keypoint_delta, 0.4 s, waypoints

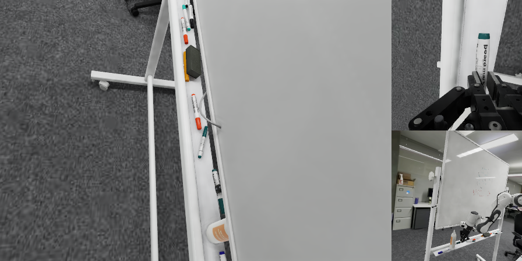R 279 627 190, -29 95 -7, 94 30 18, 16. Camera 708, 27 84 48, 95 -31 0

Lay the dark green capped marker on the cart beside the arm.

R511482517520506506491496502
